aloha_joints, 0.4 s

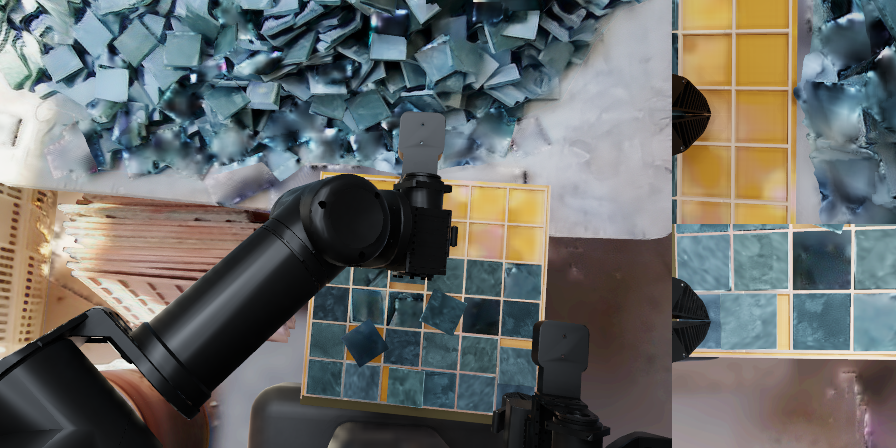R joints 31 -26 28 -108 -56 41 -47, 98 -165 -5, 16 -2 -99, -5 -100 2, 0. L joints -15 6 -45 -75 76 46 63, 308 -19 20, 15 -4 -99, -5 -100 3, 0. Camera 149 32 770, 23 7 -97, 5 -100 -6
[-0.255, 0.101, -0.790, -1.311, 1.324, 0.804, 1.095, 0.00, 0.533, -0.447, 0.482, -1.887, -0.982, 0.712, -0.823, 0.00]

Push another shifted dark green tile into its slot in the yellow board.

[-0.279, 0.142, -0.889, -1.317, 1.392, 0.719, 1.103, 0.00, 0.494, -0.437, 0.477, -1.866, -0.992, 0.733, -0.823, 0.00]
